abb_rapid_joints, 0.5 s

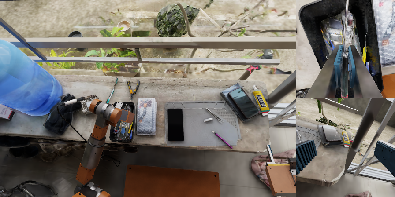R joints 70 -69 -83 -118 14 29 -8, 392 -401 143, 94 -1 -35, 10 -96 27, 88. L joints -110 -101 111 -99 5 113 -9, 500 258 75, 15 -2 -99, -22 -98 -1, 7. Camera 304 33 870, 34 12 -93, 8 -99 -10
T_ROB_R: MoveAbsJ [69.6,-69.1,-83.0,-118.3,13.7,28.9,-8.0], vmax, fine, tool0;
T_ROB_R: g_MoveTo 88.0;
T_ROB_L: MoveAbsJ [-109.7,-100.8,111.3,-98.8,4.9,112.5,-8.7], vmax, fine, tool0;
T_ROB_L: g_MoveTo 7.5;

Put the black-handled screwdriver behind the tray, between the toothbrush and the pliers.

T_ROB_R: MoveAbsJ [69.4,-68.9,-83.0,-117.9,13.7,28.4,-8.0], vmax, fine, tool0;
T_ROB_L: MoveAbsJ [-124.9,-99.3,101.8,-73.5,1.9,99.7,1.0], vmax, fine, tool0;
T_ROB_L: g_MoveTo 0.0;
